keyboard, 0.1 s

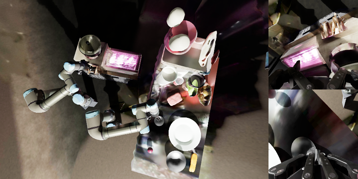R 199 1270 -37, 24 91 -34, -52 42 75, 7. L -429 1300 480, 33 87 36, -76 2 65, 88. Camera 1716, 0 98 17, 100 0 0

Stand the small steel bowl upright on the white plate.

R> r6 x7
